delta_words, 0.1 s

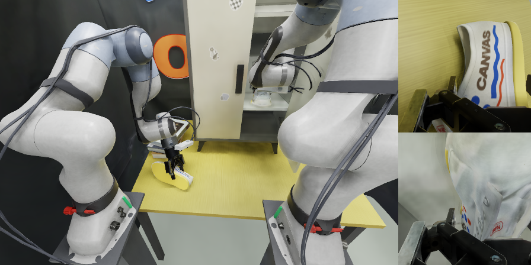R 330 457 953, 1 85 53, -99 -7 14, 88. L -150 775 640, 20 83 -53, -39 -43 -82, 88. Camera 815, -3 60 80, 100 5 0

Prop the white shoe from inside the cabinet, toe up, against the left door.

R left 3 down 7 away 1 tipnear 1 ccw 1 tipright 1 L right 4 down 1 near 1 tipaway 1 tipright 1
